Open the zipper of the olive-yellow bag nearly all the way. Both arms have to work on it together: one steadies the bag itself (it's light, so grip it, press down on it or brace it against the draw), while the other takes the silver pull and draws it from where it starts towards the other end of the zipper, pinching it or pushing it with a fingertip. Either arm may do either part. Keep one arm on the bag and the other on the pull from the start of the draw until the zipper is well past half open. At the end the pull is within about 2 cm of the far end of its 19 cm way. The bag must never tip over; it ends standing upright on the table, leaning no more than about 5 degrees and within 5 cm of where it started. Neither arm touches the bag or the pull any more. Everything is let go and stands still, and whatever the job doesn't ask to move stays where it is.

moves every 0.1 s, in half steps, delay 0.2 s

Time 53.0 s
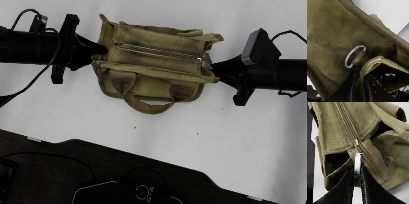C578 R535675300418554520542532585007 L481674309584554511535431564011

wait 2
R512502499498498494500
R522504496497496488500
R528504496494496487500
R528504496494496487500
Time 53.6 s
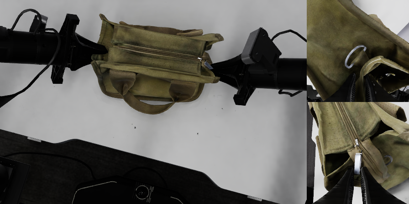C578 R535675300418555519541533585007 L481674309584554511535432564011

R528504496497496488500
R528504496497496488500
R526504497497498488500
R526504497497498488500
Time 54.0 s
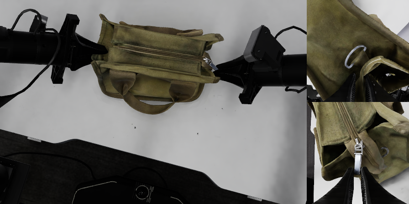C578 R538676299421560515541533585007 L481674309584553511535432564011

R524504495497498490500
R518502497498498494500
R514502498
R510502497
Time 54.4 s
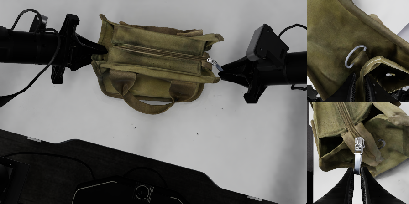C578 R541676299424564512541532585007 L481674309584554511535432564011

R508502498
R508502498
R508502498
R508500498
R504500499
